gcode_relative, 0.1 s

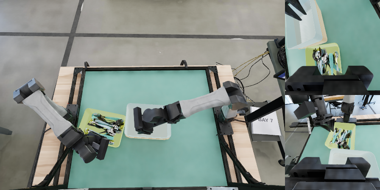R -93 39 142, -13 75 -65, 99 8 -10, 26. L -125 259 102, 17 -45 -88, -90 29 -33, 26. Camera -297 19 1019, 42 0 -91, -1 -100 -1

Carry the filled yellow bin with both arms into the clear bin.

T1 G91 G1 X7.6 Y9.6 Z-0.6 A0.9 B1.1 C-1.4 S26.6
T2 G91 G1 X-10.5 Y1.9 Z-1.4 A-1.6 B0.1 C-0.3 S25.8
